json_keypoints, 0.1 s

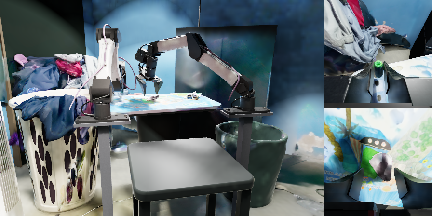R 393 59 45, 32 11 -94, 30 -95 -1, 73. L 512 210 79, 98 -18 3, -18 -98 0, 20. Camera -937 274 286, 95 -20 -24, -21 -98 0
{"right": {"points": [354.6, 45.4, 158.2, 378.6, 102.8, 45.5, 406.7, 14.3, 44.7]}, "left": {"points": [393.7, 232.4, 75.1, 507.9, 190.6, 79.1, 515.3, 230.3, 79.2]}}

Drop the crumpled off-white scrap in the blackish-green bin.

{"right": {"points": [357.6, 48.6, 140.5, 379.2, 104.8, 26.7, 407.5, 15.8, 26.5]}, "left": {"points": [393.7, 232.4, 75.1, 509.7, 200.6, 79.1, 513.4, 220.3, 79.2]}}
